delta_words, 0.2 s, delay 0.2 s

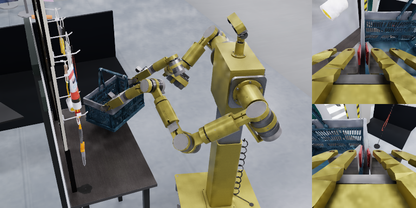R -145 1078 1800, -66 64 40, 52 1 85, 8. L -269 1078 1540, -65 64 42, 53 -1 85, 8. Base. Camera 1283, 0 56 83, 100 0 0

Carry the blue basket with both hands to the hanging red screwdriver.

R left 7 down 2 near 13 ccw 4 close 8 L right 10 near 21 ccw 4 close 8 B500500500
